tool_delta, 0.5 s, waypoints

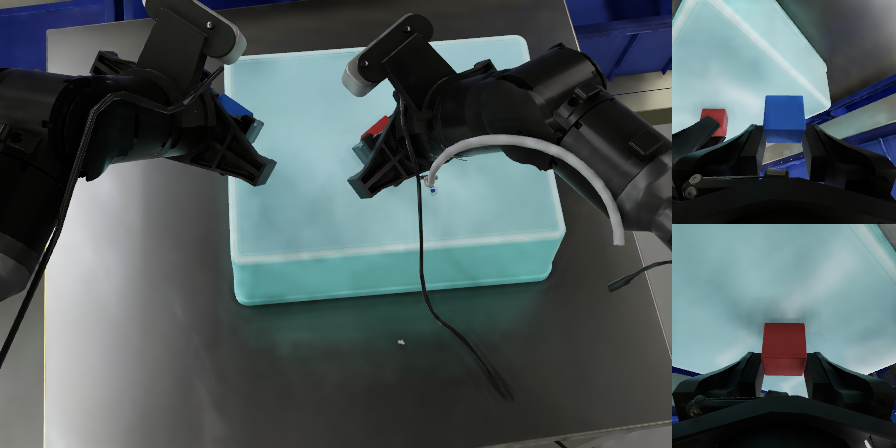R 41 628 346, -40 84 36, -71 -3 -71, 34. L -94 575 338, 32 81 50, -81 -5 59, 33. Camera 763, 0 92 38, 100 0 0

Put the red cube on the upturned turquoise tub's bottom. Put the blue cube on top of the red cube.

R495489502504495498487 L491494503504497496487
